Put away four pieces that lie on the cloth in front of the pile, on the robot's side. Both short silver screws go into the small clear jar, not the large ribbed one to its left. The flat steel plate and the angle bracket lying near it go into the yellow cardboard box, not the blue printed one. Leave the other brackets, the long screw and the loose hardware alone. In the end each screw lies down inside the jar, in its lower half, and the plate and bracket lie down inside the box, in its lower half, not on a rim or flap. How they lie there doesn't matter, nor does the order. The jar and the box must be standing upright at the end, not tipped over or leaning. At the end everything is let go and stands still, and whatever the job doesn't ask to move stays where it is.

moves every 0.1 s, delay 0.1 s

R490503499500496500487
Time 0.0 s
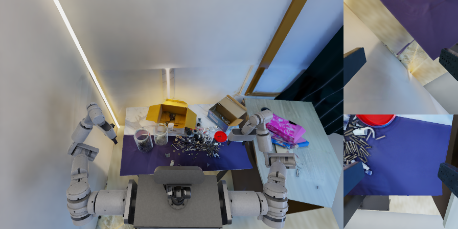C557 R609788378497600503600503500094e639750333 L401769382503600494575494434094e366732348

R479505498500492500487 L499498502
R462509495500484499482e489497507 L499498502
R447513493501478499486e483496510 L500498501
R439515492501475499481 L500498501
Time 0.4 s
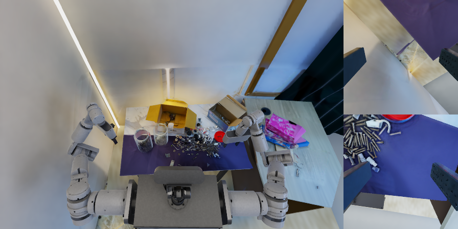C557 R597792376498600502598501518074e634751335 L401769382503600494575494434094e366732348

R435516492500474499485
R434516492500474499480
R434516492501473500485e461496512
R434517492500473500481e460494510
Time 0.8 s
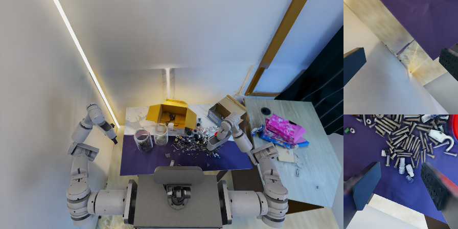C557 R570799373499600501584500555048e619752340 L401769382503600494575494434094e366732348

R435517493500474499485
R438517494501476500480
R442517495500477500485
R457513497500483500493
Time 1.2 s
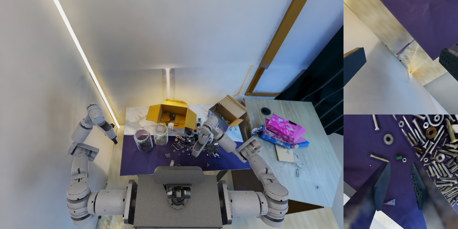C557 R544807371500600499556501583023e601750343 L401769382503600494575494434094e366732348

R471508498501490500500
R486504499501495500500
R494500499
R498499500
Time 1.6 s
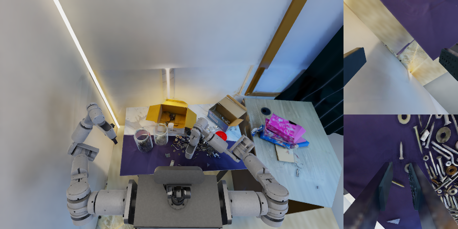C557 R533811370500600499545501590019e592749343 L401769382503600494575494434094e366732348

R498499500
R498499500
R498499500
hold
R496501501
R494503502500499500500
R494504502
R494504502500498500500
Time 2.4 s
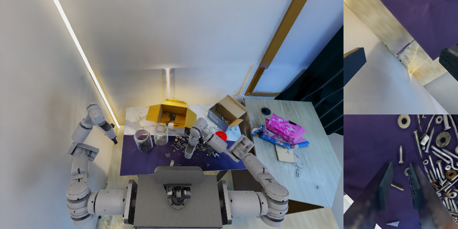C557 R532811371500600500544500590019e591748343 L401769382503600494575494434094e366732348

R495504502
R495504502
R496506502
R498507502500499500500
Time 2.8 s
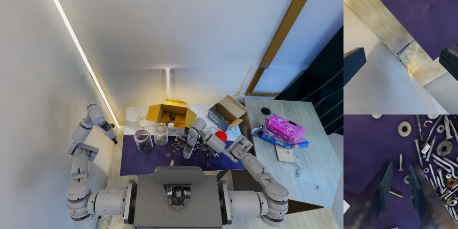C557 R530813372500600500542500591019e589748343 L401769382503600494575494434094e366732348

R499505500
R499504500
R500503500
R500502500
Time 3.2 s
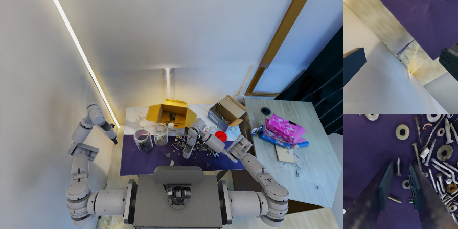C557 R530815373500600500542500591019e589748343 L401769382503600494575494434094e366732348

R500502500
R500502500
R499502500
R499502500
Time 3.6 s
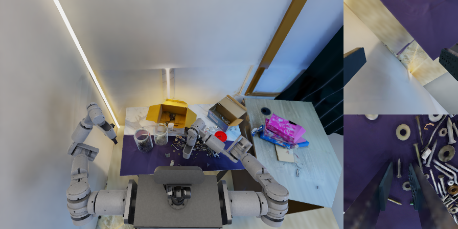C557 R530816373500600500542500591019e589749342 L401769382503600494575494434094e366732348

R500502500
hold
R500502500
R500502500
R500502500
R500500500
R500500500
R500500500
R500499500
R501499500
hold
R500499499500500500481
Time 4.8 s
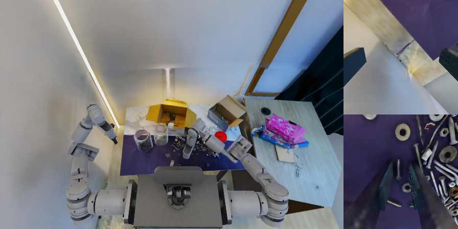C557 R530817373500600500542500591019e589749342 L401769382503600494575494434094e366732348

R500499499500500500481
R500500500500500500492
hold
hold
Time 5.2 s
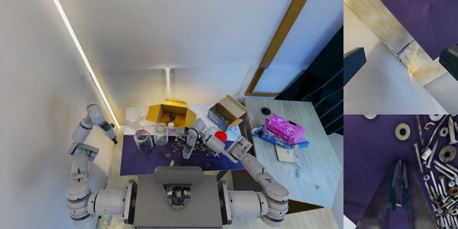C557 R530817373500600500541500591005e589749342 L401769382503600494575494434094e366732348

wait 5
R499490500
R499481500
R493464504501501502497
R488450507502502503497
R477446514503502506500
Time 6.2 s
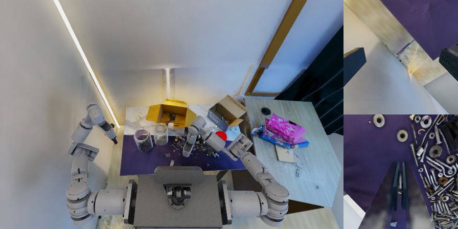C557 R528806373499600501543500590001e587744345 L401769382503600494575494434094e366732348

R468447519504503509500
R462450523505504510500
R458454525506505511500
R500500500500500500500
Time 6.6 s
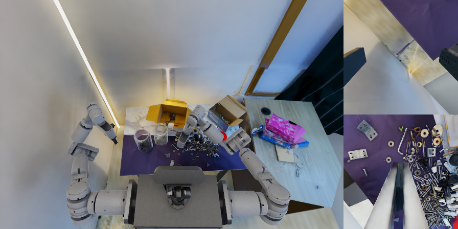C557 R514783382486599508547500588000e581734349 L401769382503600494575494434094e366732348

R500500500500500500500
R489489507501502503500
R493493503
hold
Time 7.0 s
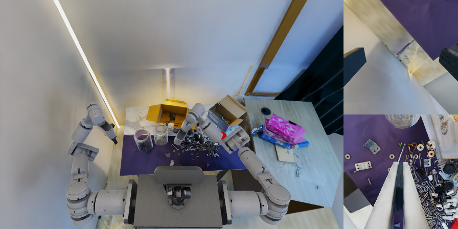C557 R511780384483598510548500588000e579731349 L401769382503600494575494434094e366732348

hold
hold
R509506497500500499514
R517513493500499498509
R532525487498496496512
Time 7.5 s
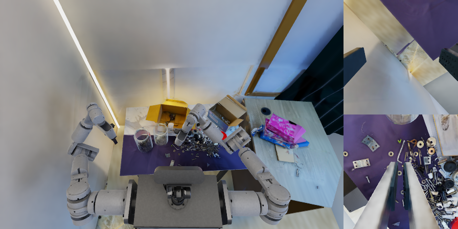C557 R513782383484598510548499588008e581734349 L401769382503600494575494434094e366732348

R544534482497495494508
R550539480497495493500
R552541479497494493500
R551540479497494494500
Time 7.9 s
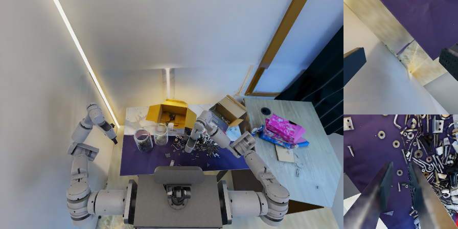C557 R532797375492600505541499591018e595743346 L401769382503600494575494434094e366732348

R549537480497495494500
R536527485498497495500
R523518490499498497500
R510509496
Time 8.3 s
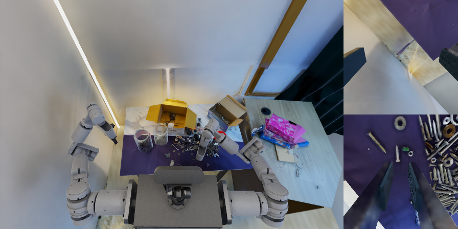C557 R550810367500600501535499594018e608751342 L401769382503600494575494434094e366732348

R503502499
hold
hold
R496501500500498500495
R493502500500497500495
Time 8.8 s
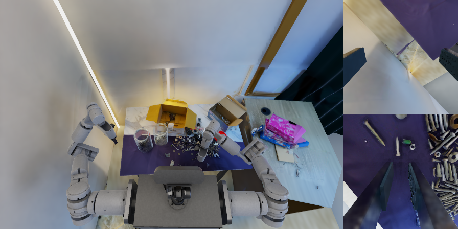C557 R551812366501600500534499594017e610752341 L401769382503600494575494434094e366732348

R492504500500497500500
R493505500500497500500
R495506500
R497508500
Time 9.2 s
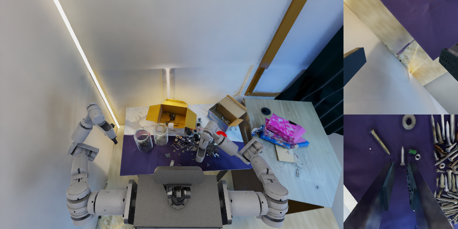C557 R548814366500600500530500596015e608752341 L401769382503600494575494434094e366732348

R499507500
R500505500
R500503500
R500502499
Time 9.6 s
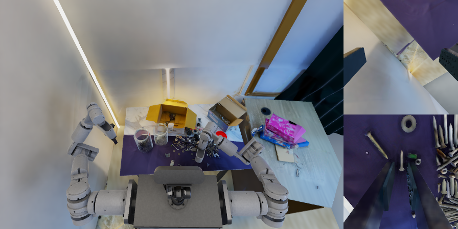C557 R548816367500600501529499596015e607753340 L401769382503600494575494434094e366732348

R500502500
R500502500
R500502500
R500502500
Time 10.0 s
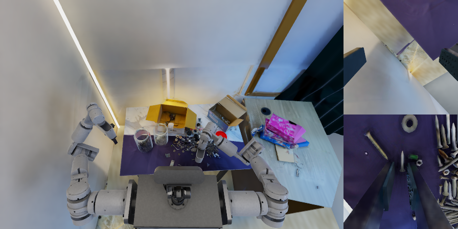C557 R548817367500600501529499596015e607753340 L401769382503600494575494434094e366732348

hold
R500502500
R500500500
R500500500
R500500500
R500499500
R500499499
R501499500
R501500500500500500486
R500500500500500500486
hold
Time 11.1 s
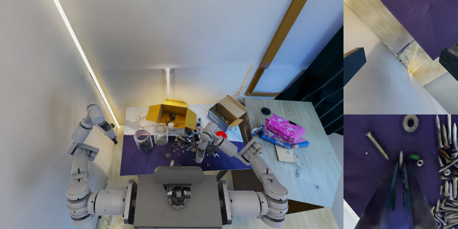C557 R548817366500600500529500596005e607754340 L401769382503600494575494434094e366732348

hold
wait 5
R500490500
R499480501
R491465505501501502496
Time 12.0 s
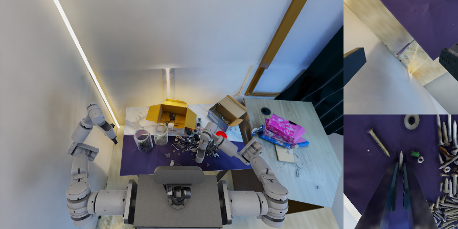C557 R548815366501600500529500596005e607752341 L401769382503600494575494434094e366732348

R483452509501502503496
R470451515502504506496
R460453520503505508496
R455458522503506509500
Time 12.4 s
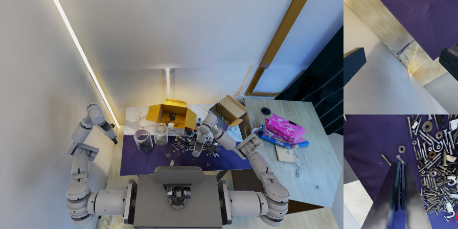C557 R539795372494600503534499594001e600744346 L401769382503600494575494434094e366732348

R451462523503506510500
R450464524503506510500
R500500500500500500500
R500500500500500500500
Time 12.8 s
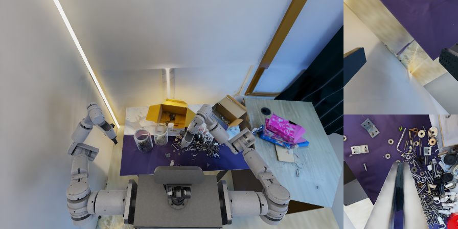C557 R522781380482598508541500591000e588735350 L401769382503600494575494434094e366732348

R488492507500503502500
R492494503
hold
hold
